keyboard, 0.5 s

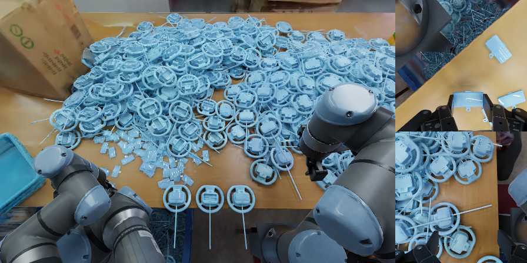R 328 560 190, 25 97 0, 1 0 -100, 87. L -329 721 140, 0 100 0, -76 0 65, 48. Camera 762, 0 89 46, 100 0 0

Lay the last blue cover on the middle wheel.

L> d149 r22 w1 q15
